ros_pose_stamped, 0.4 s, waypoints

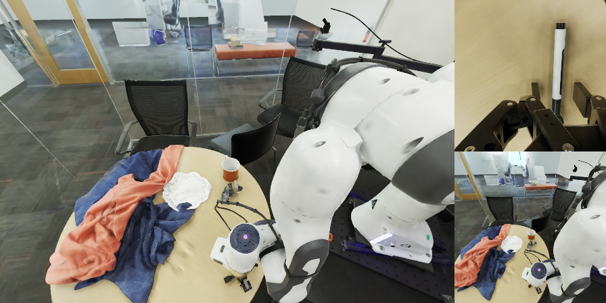R 377 288 11, 0 0 -100, -75 66 0, 42. Camera 353 450 805, 29 -65 -71, -91 -41 1
pose: {position: {x: 0.3772, y: 0.2878, z: 0.0112}, orientation: {x: 0.410, y: -0.912, z: 0.000, w: 0.001}}
gripper: {position: 0.0420}

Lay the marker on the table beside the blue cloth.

pose: {position: {x: 0.3765, y: 0.2878, z: 0.0132}, orientation: {x: 0.412, y: -0.911, z: -0.001, w: 0.001}}
gripper: {position: 0.0418}
